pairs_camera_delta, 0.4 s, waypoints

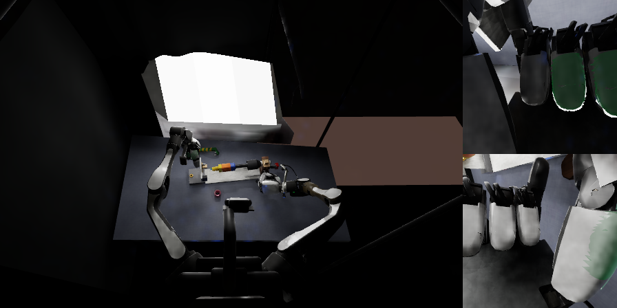R 187 124 1395, -16 -11 98, 97 -19 14, 33, tips 29 104 71, 32 45 75, 19 75 5, 35 73 -7, 50 72 -24. L -176 57 1334, 68 71 20, -13 -16 98, 18, tips 39 -99 65, 37 -55 68, 19 -76 8, 34 -74 -5, 46 -74 -24. Camera 1294, 1 -54 -84

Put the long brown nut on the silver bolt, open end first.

R: position x=-2 y=+14 z=+17 rotation rx=+0.0 ry=-0.5 rz=-0.9 grip=+6 thumb thumb_x=+0 thumb_y=-1 thumb_z=+0 ring ring_x=+0 ring_y=+0 ring_z=+0 | L: position x=+0 y=+0 z=+0 grip=-18 thumb thumb_x=+0 thumb_y=+0 thumb_z=+0 index index_x=+0 index_y=+0 index_z=+0 little little_x=+0 little_y=+0 little_z=+0
